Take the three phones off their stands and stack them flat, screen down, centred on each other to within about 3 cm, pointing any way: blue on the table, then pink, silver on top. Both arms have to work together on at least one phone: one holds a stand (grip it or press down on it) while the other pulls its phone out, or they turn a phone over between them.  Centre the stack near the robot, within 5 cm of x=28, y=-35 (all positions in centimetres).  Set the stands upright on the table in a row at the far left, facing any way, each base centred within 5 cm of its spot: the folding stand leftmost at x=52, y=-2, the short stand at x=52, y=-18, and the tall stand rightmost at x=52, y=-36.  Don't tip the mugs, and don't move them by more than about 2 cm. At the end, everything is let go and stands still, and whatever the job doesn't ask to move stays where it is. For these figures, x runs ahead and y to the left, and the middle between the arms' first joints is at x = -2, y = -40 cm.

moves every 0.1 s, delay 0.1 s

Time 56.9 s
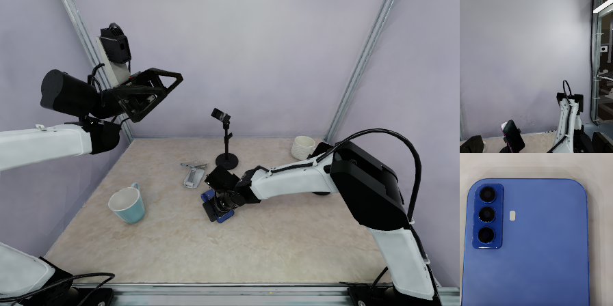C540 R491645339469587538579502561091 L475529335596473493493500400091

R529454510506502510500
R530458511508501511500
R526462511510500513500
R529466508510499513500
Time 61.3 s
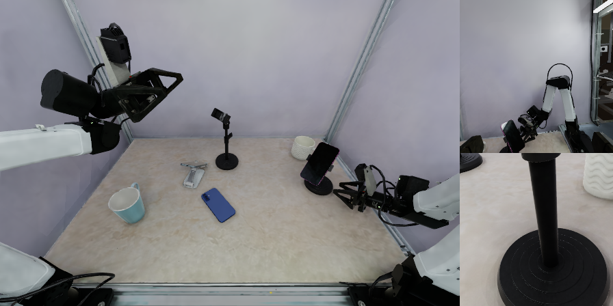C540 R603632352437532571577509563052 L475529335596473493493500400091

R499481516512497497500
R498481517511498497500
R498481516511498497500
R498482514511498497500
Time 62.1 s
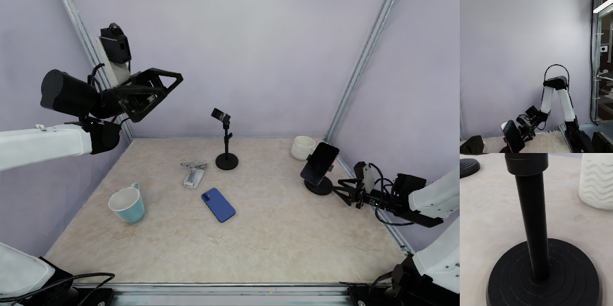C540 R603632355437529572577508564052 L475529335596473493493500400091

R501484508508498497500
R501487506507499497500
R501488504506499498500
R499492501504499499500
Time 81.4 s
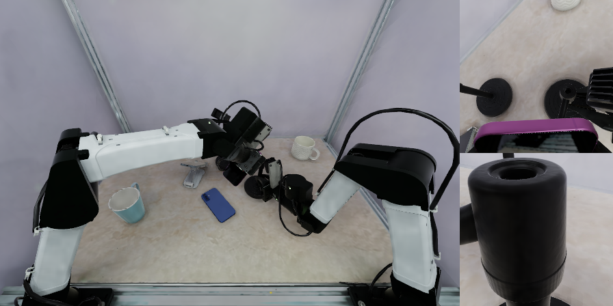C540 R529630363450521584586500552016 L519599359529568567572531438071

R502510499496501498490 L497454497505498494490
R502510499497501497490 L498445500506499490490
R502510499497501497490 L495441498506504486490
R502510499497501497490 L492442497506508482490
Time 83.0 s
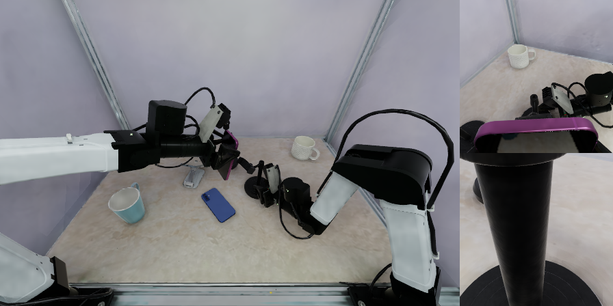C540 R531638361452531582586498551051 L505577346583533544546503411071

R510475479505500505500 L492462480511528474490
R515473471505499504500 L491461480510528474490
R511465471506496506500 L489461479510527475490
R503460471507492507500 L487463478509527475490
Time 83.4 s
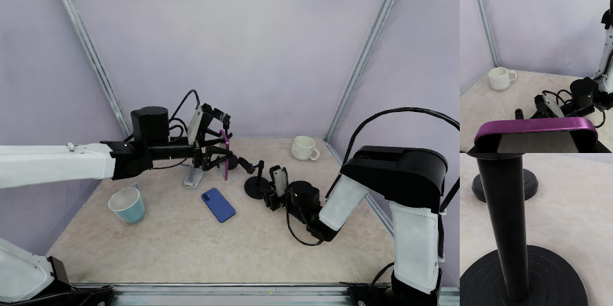C540 R536636355453531583587498550051 L502573341595514527527500404071

R492452475508485509540 L487468479509525477490
R483448476508479510540 L487474481507524480490
R481459481507481508526 L491485487506518486490
R479464480505479506500 L493493492504514490490
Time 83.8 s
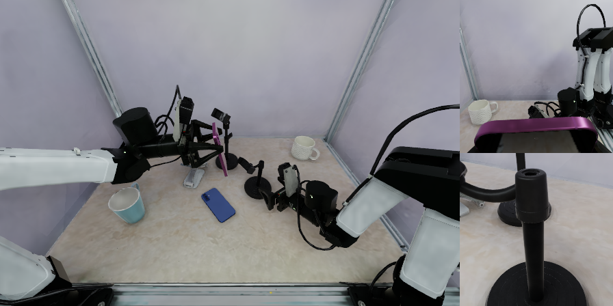C540 R536622349443521580582502557090 L498563336599492508508502400071

R480470479504478503500 L493497495503511493490
R481472480503479502500 L494499499502509494490
R478465479505478504500 L495503503501506497490
R474463479505478504500 L497506506500503499490
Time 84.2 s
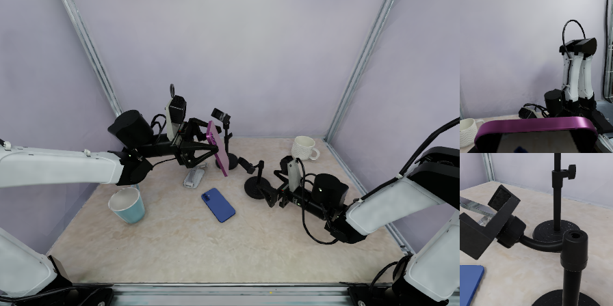C540 R532613345430514570571505570091 L497560332599484496497505400071

R473465481505478503500 L498508507
R471458483506478505500 L499509509
R469455482506477505500 L499510509
R471459483506478505500 L499509509
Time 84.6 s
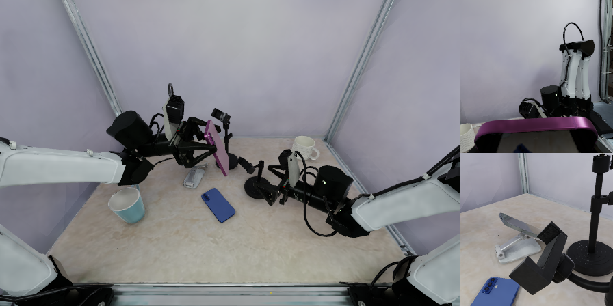C540 R526603341419508558558506581091 L496560331598482494495506400071

R470458481505477505500 L500507507
R470458480506476506500 L501504503499500501490
R474463481505478505500
R475463481505477506500 L501501500499501500490
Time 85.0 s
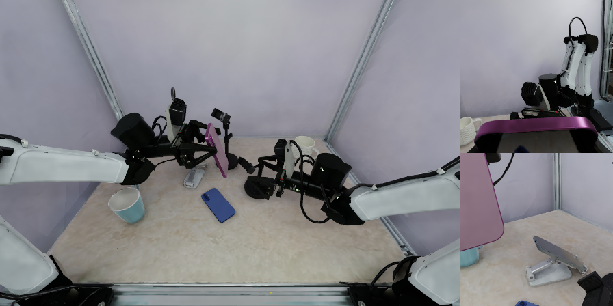C540 R519593338409501542542505590091 L496563333599484495495504400071

R477469482504478505500 L501502500
R479473483504479505500 L501502500499501501490
R479480485503481504500 L501503500498500501490
R481487487502483503500 L501502500
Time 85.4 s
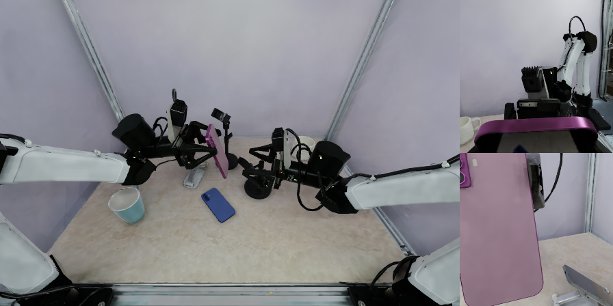C540 R513584335404494526526503597091 L496564333599484494494503400071

R483488489503485503500 L501503501
R487487491503488503500 L501503501
R488487493503491503500 L501504501498500502490
R488489494503493502500 L501505501
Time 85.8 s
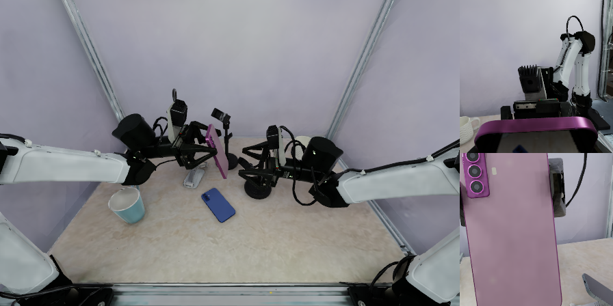C540 R510582334402492516516503599091 L496564333599484494494503400071

R486490495503494502500 L501506501498500502490
R485492495503495502500 L501506501497500502490
R486493494502495501500 L501507501497500502490
R489494494502495501500 L501506501497500502490
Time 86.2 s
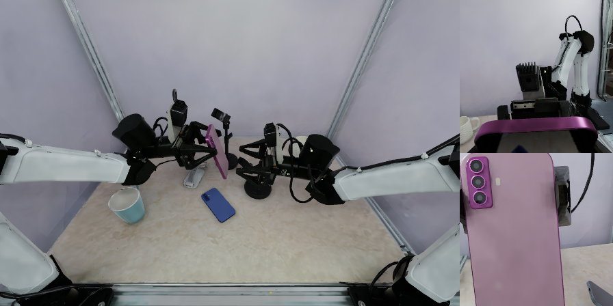C540 R507581333401491513513502599091 L496564333599484493494502400071

R492493494502496501500 L501506501497500502490
R493495495502496501500 L501506501497500502490
R493496495502496501500 L501506501498499502490
R493496495502496501500 L501505501498499502490
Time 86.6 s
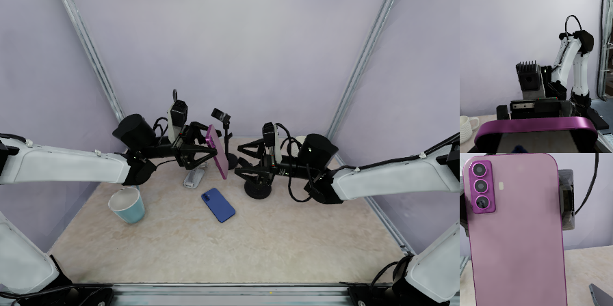C540 R507580333401491512512502599091 L496564333599485493494502400071

R494496495502497501500 L501505501
R496496496 L501502501
R499497497
R500498499
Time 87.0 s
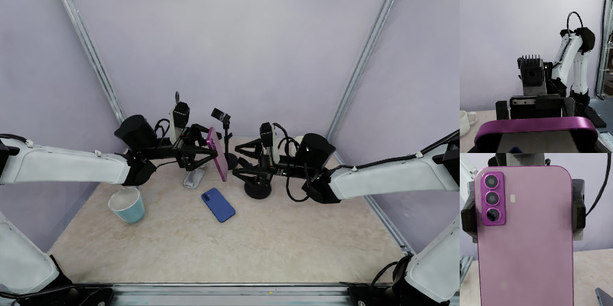C540 R505580332401490509509501600091 L497566333599487494494499400071

L500498500
L500497500
L500497500
L500497500
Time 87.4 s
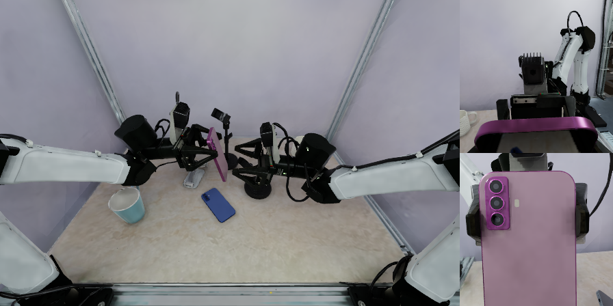C540 R505579332401490509509501600091 L497566334599487494494499400071

L499497500
L499498500
L499498500
L500498499
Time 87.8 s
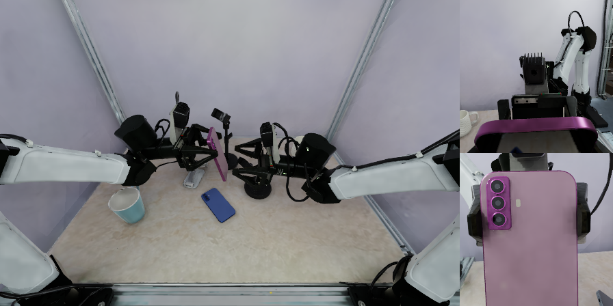C540 R505579332401490509509501600091 L497566334599487495494499400071

L500498499
L500498499
L499498499
L499498499
L499498499
L500498499
L500498499
L500498499
R494499501500500499500 L499498500
R487498502500500498500 L499498500
R481497502 L499498499
R479499504499500497500 L500498499
R481505505497501495500 L500498499
R485508506497502495500 L500498499
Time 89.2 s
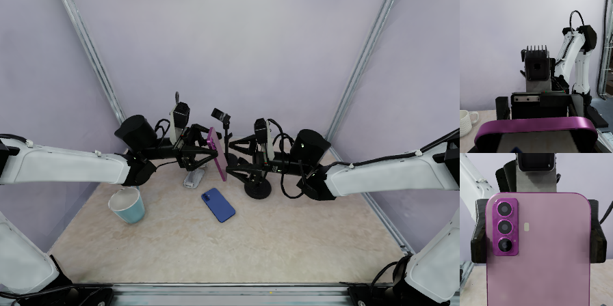C540 R500576331401489507507499600091 L497566334599487495495499400071

R488508506497502495500
R488507505498501496500
R488507505498501496500
R488506504498501496500
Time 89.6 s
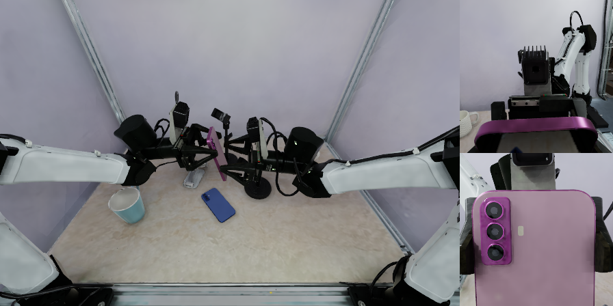C540 R497576332401491508508499600091 L496566334599486495495500400071

R490506503498501496500
R493506503498501497500
R495507504498501497500
R497507504498501498500
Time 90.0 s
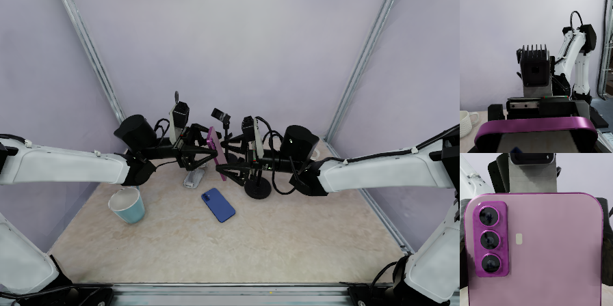C540 R495576332401493508508499600091 L496566334599486495495500400071

R497506503
R497505503
R497504502
R497504502
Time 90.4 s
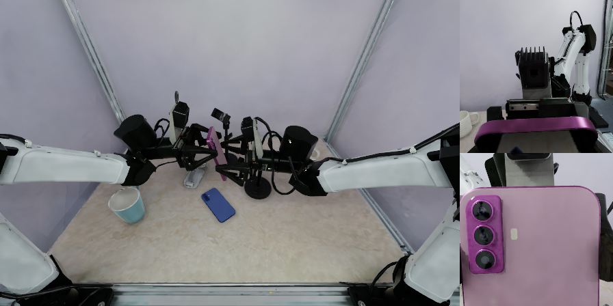C540 R494577333401494509509500600091 L496566334599486495495500400071

R498503501
hold
hold
hold
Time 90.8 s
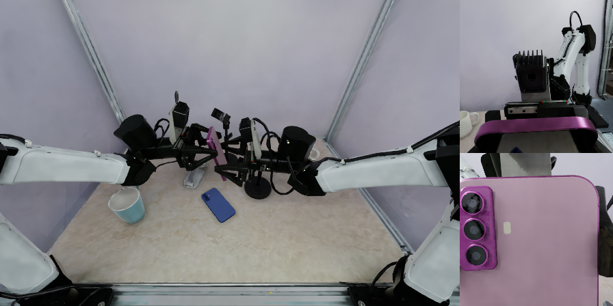C540 R494578333401495509509501600091 L496566334599486495495500400071

hold
hold
R500499500500500500460
R500499500501500500460
R500499500500500500460
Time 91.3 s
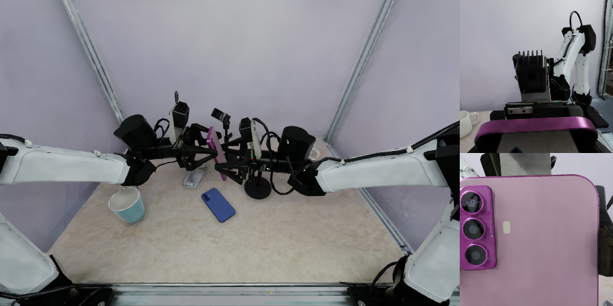C540 R494578333401495509509501600071 L496566334599486495495500400071

R501500500500500500460
R501500500500500500460
R500499500500500500460
hold
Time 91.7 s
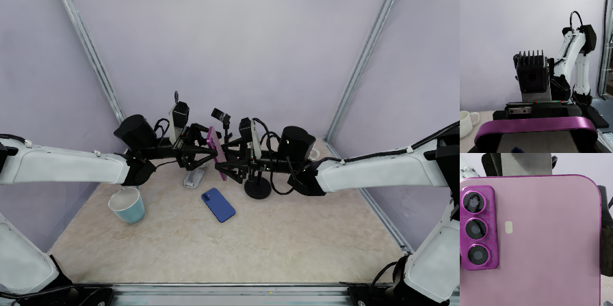C540 R494578333401495509509501600071 L496566334599486495495500400071

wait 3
R501489500503500503490 L501507501497501502522
R502479500506500506490 L502515501495502504522
R502479500506500506490 L502515501495502504520
R502478500506500506490 L502515501495502504500
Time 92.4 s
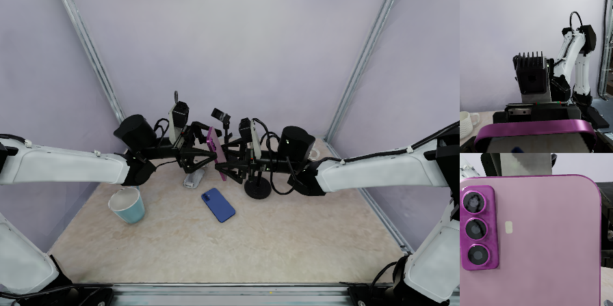C540 R494578333401495509509501600071 L496565334599486495495500400091

R509481499506501505490 L493516502495502504500
R517485498505501503490 L485517502495502504500
R523490498503504498490 L473523505498501506500
R527496496501506493490 L465527507500501508500
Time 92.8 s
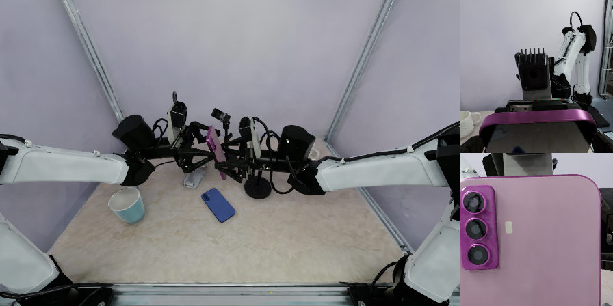C540 R494578333401495509509500600071 L494566335599486495495500400091

R523502494499508488490 L463531510506500510500
R515508494497510484490 L466536512510500512500
R503520494494511480490 L471543512512500515500
R494529493492511477490 L474548512511499516500
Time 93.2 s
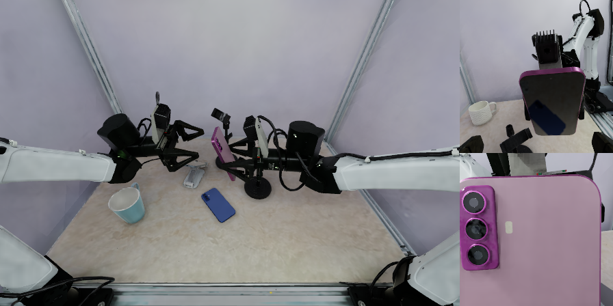C540 R499581333402511518518502598071 L482571341600493501502513401091

R484529490492509476490 L476549512510499517500
R480523491493509477490 L476547511510499516500
R478525496493509477490 L476545512510500516500
R477535499492509476490 L476541512511500515500
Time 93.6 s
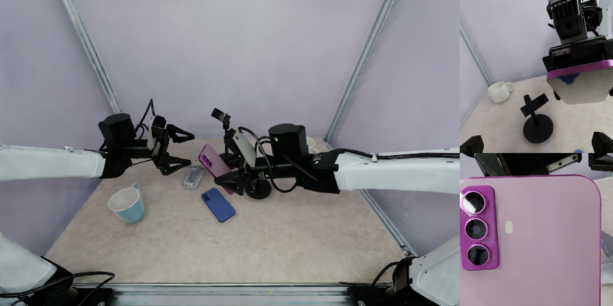C540 R493588328409534522525505597071 L475580346600505507505525403091

R487531501493507482490 L483531505507502511500
R489533502493507481490 L482533504507502511460
R488530503493507481490 L480536506507502512460
R487515504495506488490 L483529505505501509467
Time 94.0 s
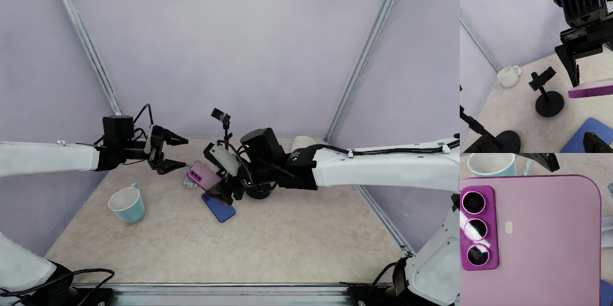C540 R487602328423560524533505594071 L468588350598516512504541409052

R487519504494506487490 L479535510506500511491
R493526505493507484490 L477543510506499513495
R493519507494506487490 L480539509504500511500
R496524511494506486490 L477541511505499512500
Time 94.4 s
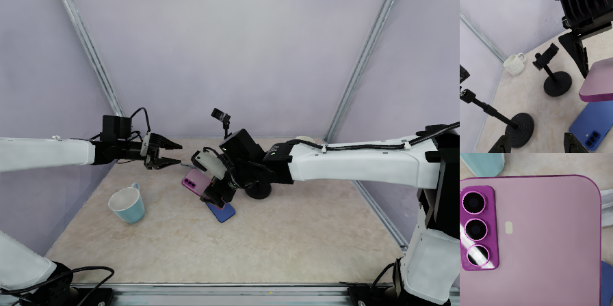C540 R482610330435573523537503593071 L462594354595524519503554416044

R502529511493507484490 L476542511507499512500
R502523512494507487490 L479537510506500511500
R507527516493507486490 L477538512507499511500
R514531518493508484490 L477537512509500511500
